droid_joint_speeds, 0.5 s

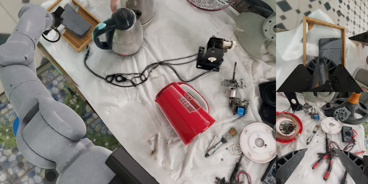R joints -53 10 -7 -130 76 0 -22, 267 -299 161, 58 14 -80, 25 -97 1, 78. L joints 75 -24 -43 -33 -155 26 17, 303 702 53, 39 21 -90, 92 0 40, 9. Camera 89 14 1174, 18 17 -97, 68 -73 0

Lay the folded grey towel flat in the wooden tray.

[0.00, 0.00, 0.00, 0.00, 0.00, 0.00, 0.00, 0.00, 0.00, -0.03, 0.01, 0.05, 0.02, 0.01, -0.04, 1.00]
